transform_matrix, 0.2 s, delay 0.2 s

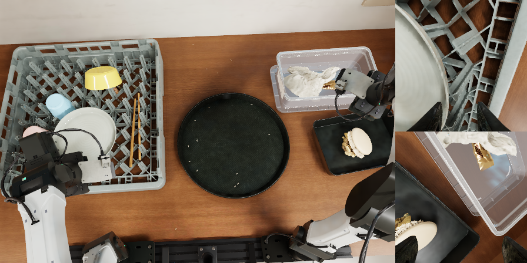R 373 -436 189, 39 -13 -91, 77 -49 40, 67. L 221 325 132, 34 3 -94, -93 -14 -34, 28. Camera 24 18 881, 37 0 -93, -5 -100 -1
right matrix: 0.502 0.774 0.386 0.373 0.860 -0.494 -0.128 -0.436 0.092 0.396 -0.913 0.189; gripper: 0.067
left matrix: 0.143 -0.930 0.339 0.221 -0.989 -0.142 0.029 0.325 0.021 -0.339 -0.940 0.132; gripper: 0.028

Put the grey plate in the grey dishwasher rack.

right matrix: 0.502 0.773 0.387 0.373 0.860 -0.494 -0.128 -0.436 0.092 0.397 -0.913 0.189; gripper: 0.068
left matrix: 0.137 -0.904 0.404 0.201 -0.991 -0.124 0.057 0.329 -0.002 -0.408 -0.913 0.213
